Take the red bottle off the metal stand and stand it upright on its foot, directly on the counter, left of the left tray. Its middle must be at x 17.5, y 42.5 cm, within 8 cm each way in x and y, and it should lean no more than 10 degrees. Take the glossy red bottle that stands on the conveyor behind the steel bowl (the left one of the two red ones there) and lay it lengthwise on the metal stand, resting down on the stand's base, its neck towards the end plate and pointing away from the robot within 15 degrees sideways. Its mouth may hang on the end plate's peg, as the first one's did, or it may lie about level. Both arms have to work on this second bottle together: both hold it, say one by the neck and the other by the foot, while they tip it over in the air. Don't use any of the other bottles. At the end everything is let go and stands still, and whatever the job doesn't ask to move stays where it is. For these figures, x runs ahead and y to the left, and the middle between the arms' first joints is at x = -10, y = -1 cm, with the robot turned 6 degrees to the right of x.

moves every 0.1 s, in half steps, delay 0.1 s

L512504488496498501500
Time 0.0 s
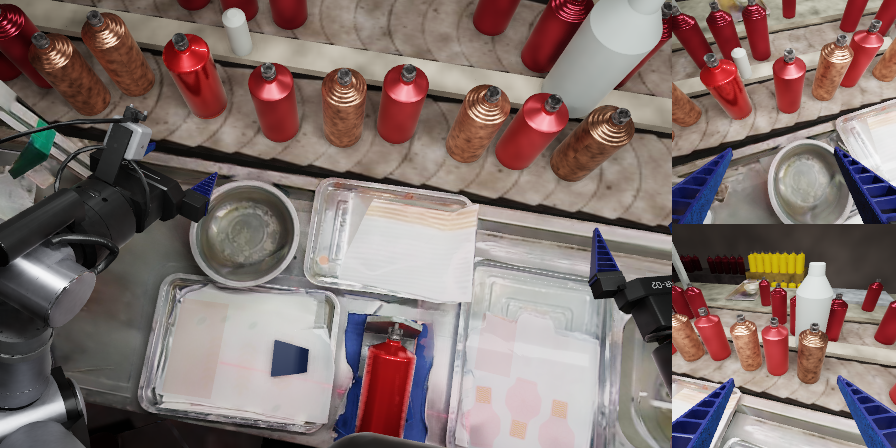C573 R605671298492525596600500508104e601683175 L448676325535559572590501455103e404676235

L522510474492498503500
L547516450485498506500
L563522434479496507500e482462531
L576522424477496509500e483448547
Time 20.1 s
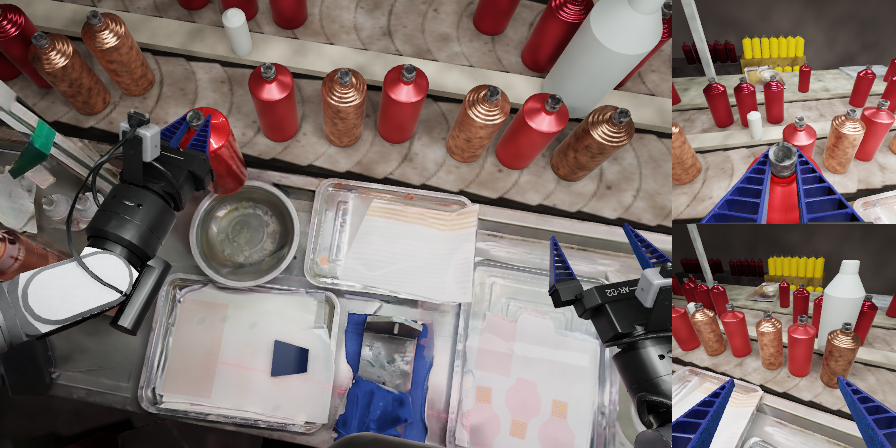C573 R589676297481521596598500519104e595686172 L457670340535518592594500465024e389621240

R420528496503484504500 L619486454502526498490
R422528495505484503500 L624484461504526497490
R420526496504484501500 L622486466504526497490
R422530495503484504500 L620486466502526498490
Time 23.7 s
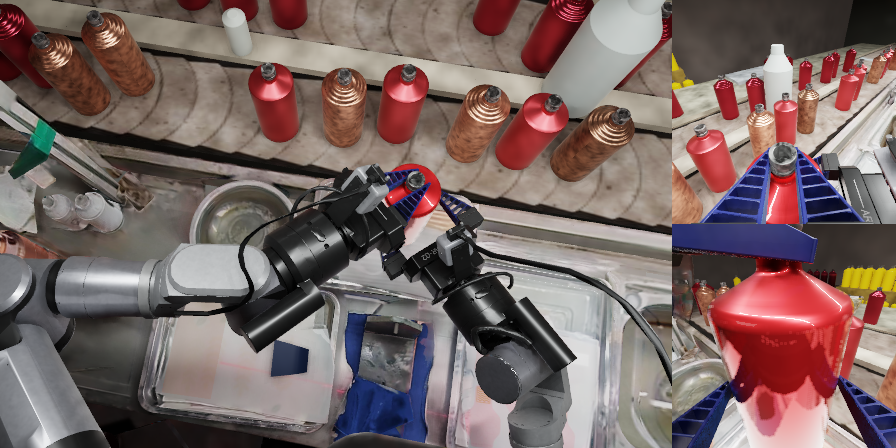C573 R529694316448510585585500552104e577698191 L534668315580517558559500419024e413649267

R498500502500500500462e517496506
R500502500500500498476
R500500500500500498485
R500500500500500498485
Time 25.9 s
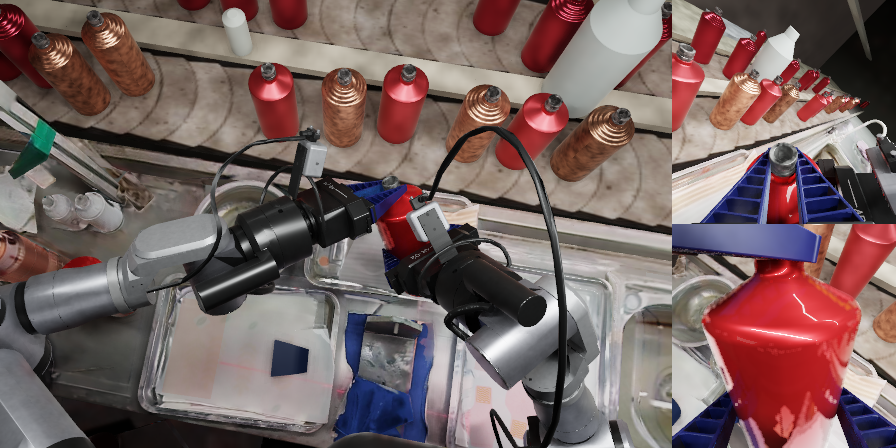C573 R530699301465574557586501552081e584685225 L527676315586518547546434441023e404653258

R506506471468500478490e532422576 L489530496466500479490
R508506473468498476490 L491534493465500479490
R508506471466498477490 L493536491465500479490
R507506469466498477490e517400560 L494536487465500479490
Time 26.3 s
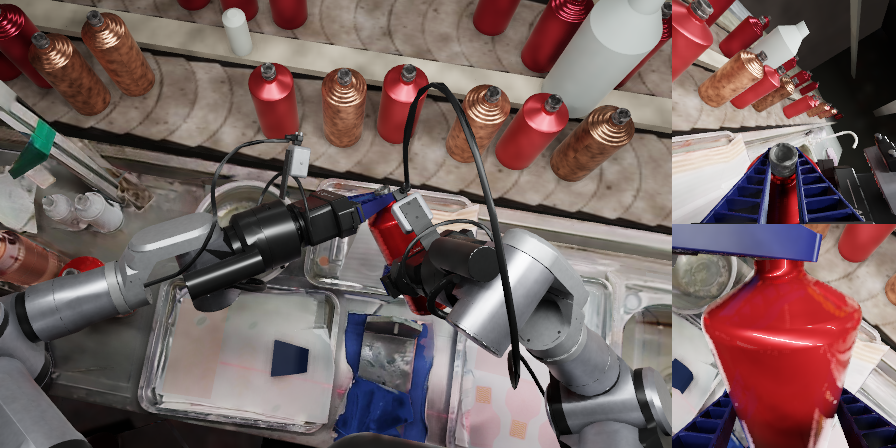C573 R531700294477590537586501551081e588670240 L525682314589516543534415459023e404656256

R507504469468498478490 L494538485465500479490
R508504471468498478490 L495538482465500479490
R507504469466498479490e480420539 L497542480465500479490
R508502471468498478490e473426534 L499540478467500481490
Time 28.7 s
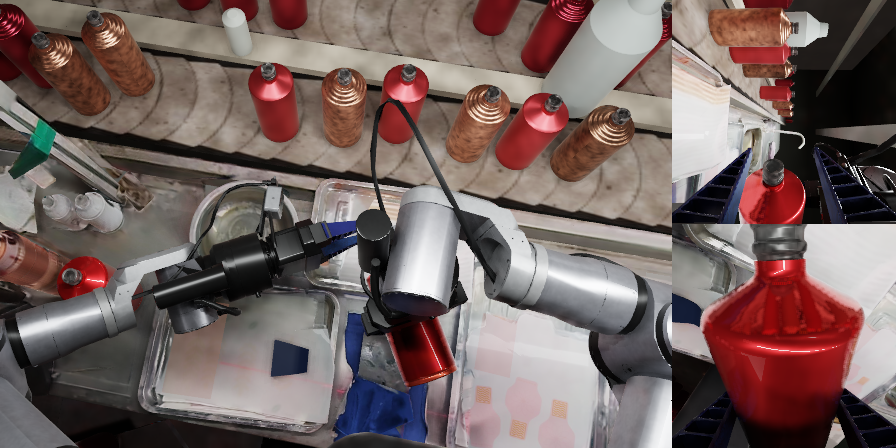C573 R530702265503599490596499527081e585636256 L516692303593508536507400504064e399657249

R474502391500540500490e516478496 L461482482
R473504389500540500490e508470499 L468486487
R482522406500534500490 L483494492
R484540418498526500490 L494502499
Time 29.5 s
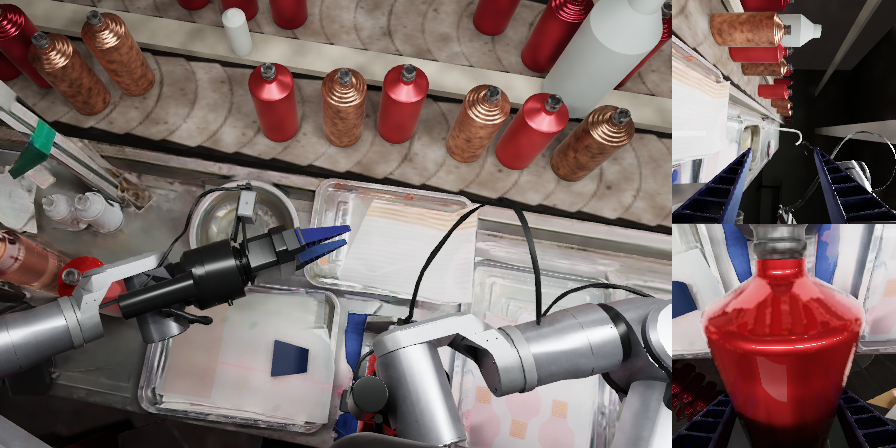C573 R522717234498600491598500481081e588642254 L508688300593508536507400504064e393650245

R501584492
R501576492
R499560492
R501546492
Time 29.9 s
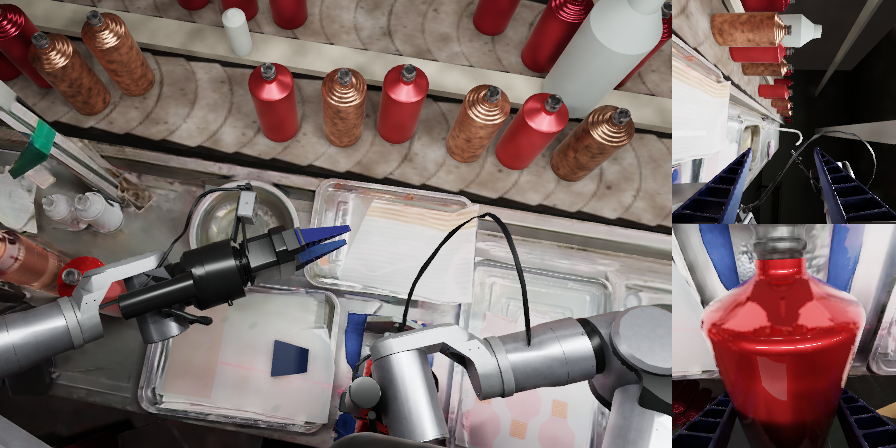C573 R522733233498599490598500481081e587652251 L508688300593508536507400504064e393650245

R499534494
R499526494e499526490
R497514494e499520492
R497504494
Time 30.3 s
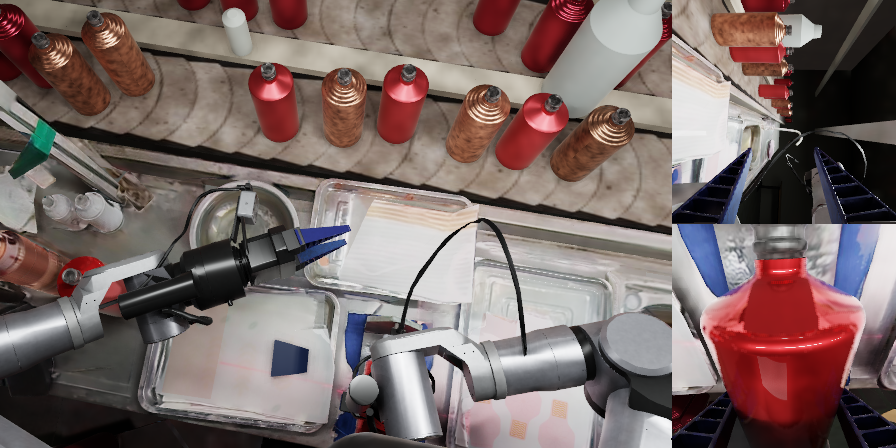C573 R522740233498599490598500481081e587656250 L508688300593508536507400504064e393650245

R496500499
hold
hold
hold
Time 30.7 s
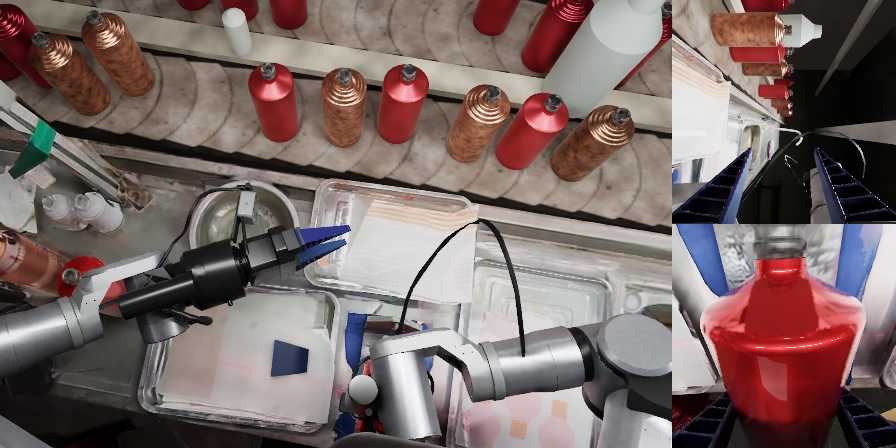C573 R522740232498599489598500481081e587657249 L508688300593508536507400504064e393650245

R500506498
R500512500
R502514498
R499514496
R499516496
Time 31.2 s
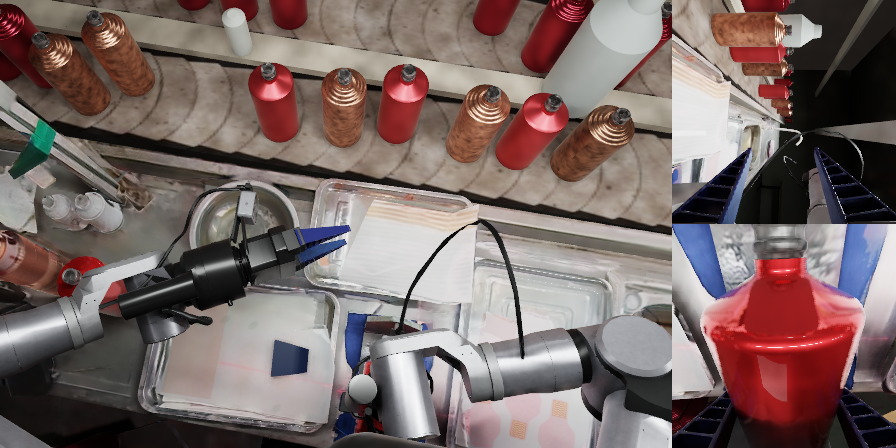C573 R522742233498599490598500481081e587658249 L508688300593508536507400504064e393650245

R502514498
R500500500
hold
hold
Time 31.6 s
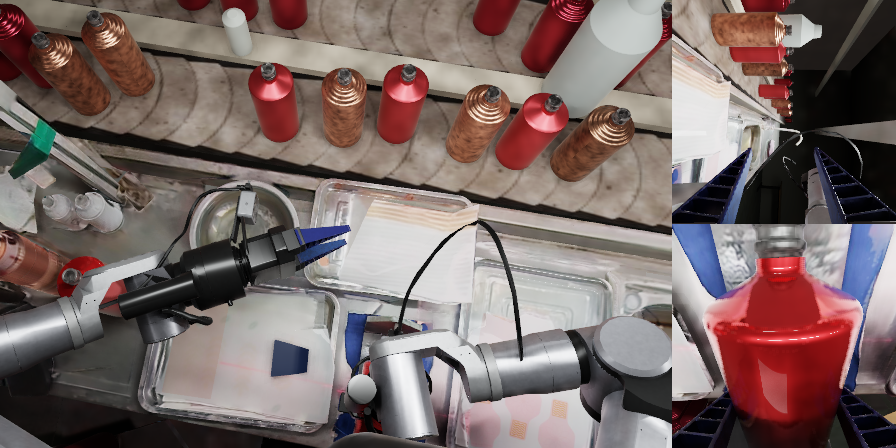C573 R522742233498599490598500481081e587659249 L508688300593508536507400505064e393650245

R502498500
R502496500
hold
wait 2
R502498500500500500524
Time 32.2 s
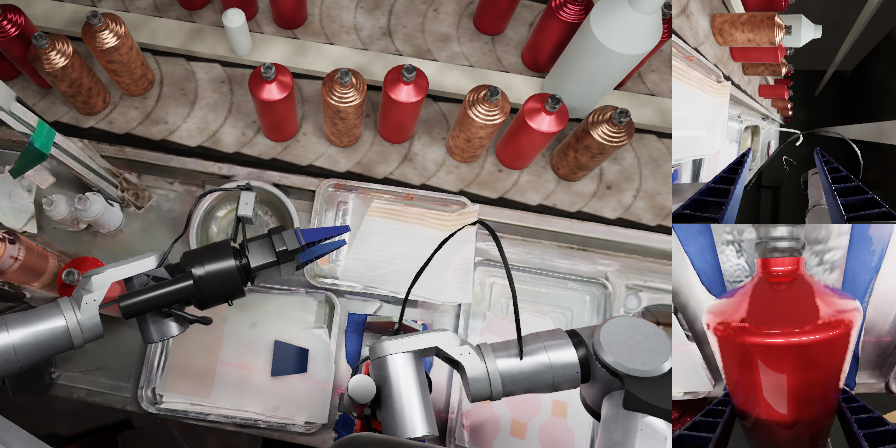C573 R522742232498599489598500481081e587658249 L508688300593508536507400505064e393650245

R502498500500500500524
R503482504500500500516
R503464504
R501432510
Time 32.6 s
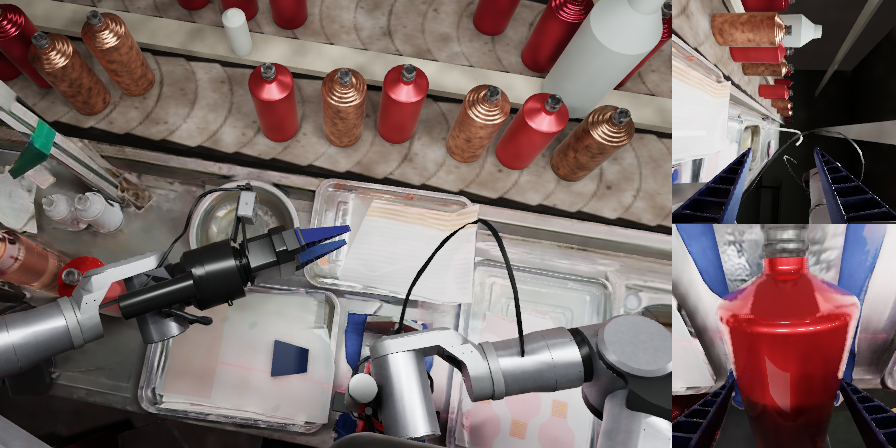C573 R522739232498599489598500481103e587656249 L508688300593508536507400505064e393650245

R502408512
R500398516
R500398514e504450512
R500424514e501462508
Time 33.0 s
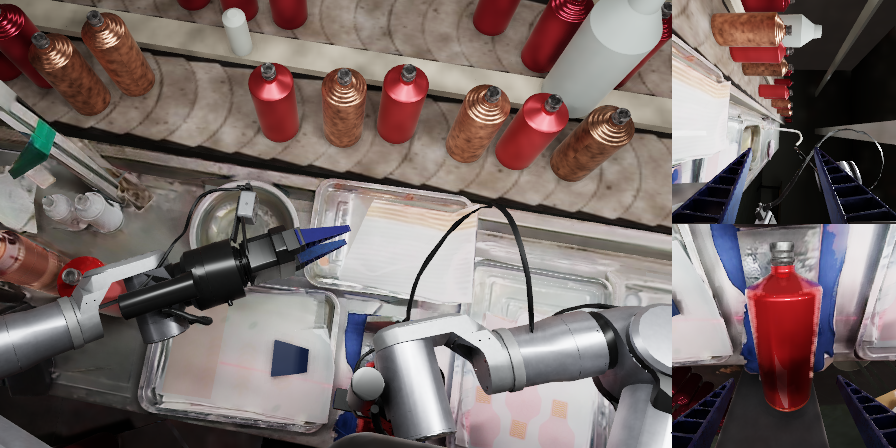C573 R523720234498599488598500481103e588647252 L508688300593508536507400505064e393650245

R499448510
R503476504
R501494504
hold
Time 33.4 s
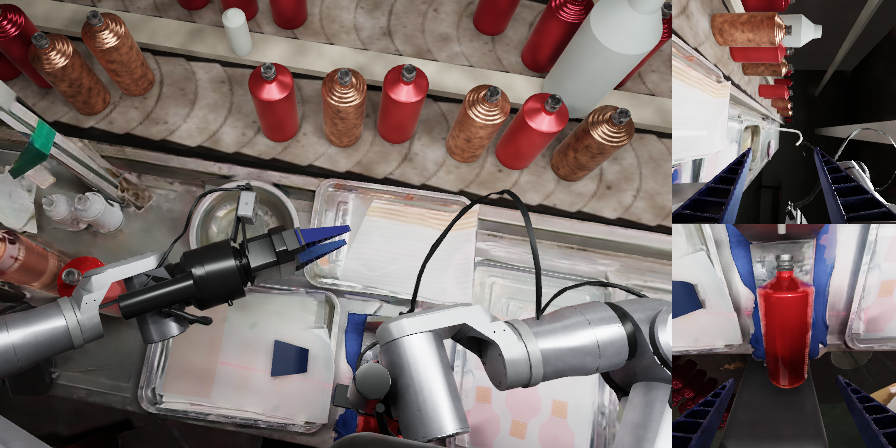C573 R522711236497599489598501481103e588641254 L508688300593508536507400505064e393650245

hold
hold
hold
hold
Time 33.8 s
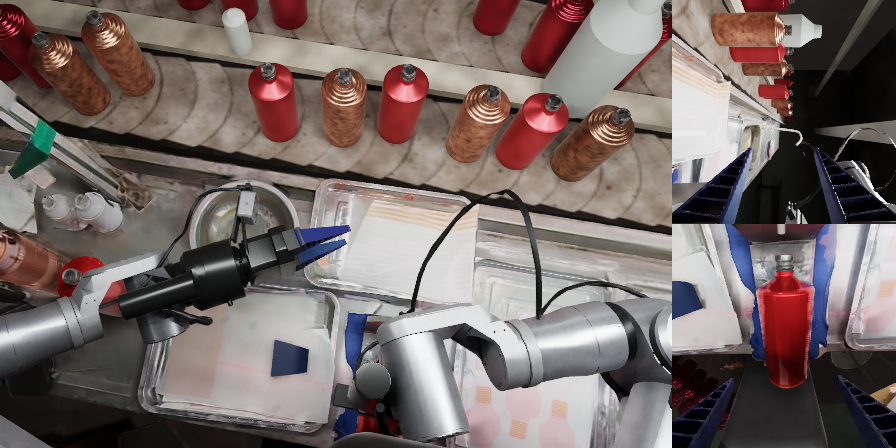C573 R522711236497599489598501481103e588641253 L508688300593508536507400505064e393650245

hold
hold
hold
hold
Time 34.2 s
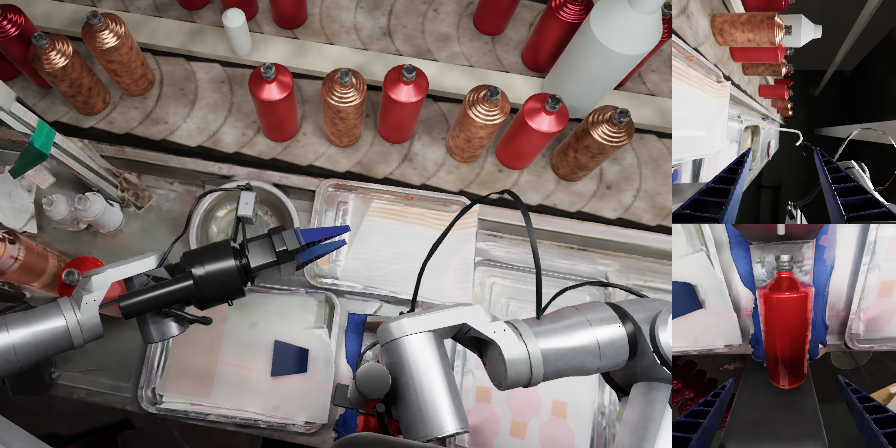C573 R523711236497599489598500481103e588641253 L508688300593508536507400505064e393650245

hold
hold
hold
hold
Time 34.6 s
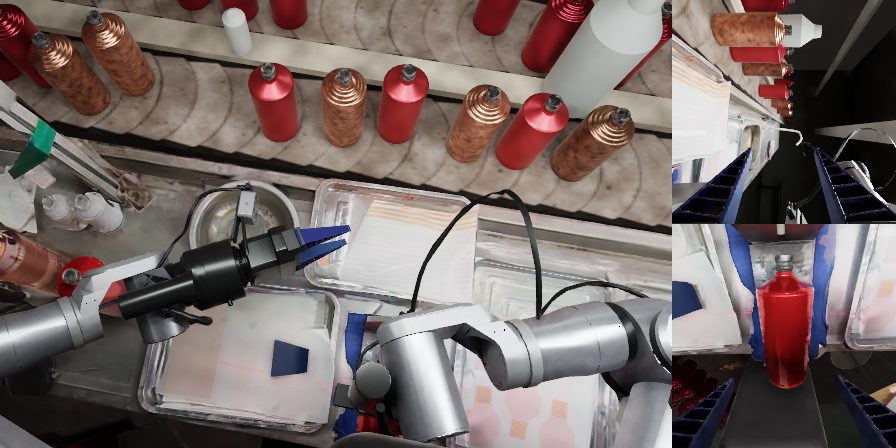C573 R523711236498599489598500481103e588641253 L508688300593508536507400505064e393650245

done
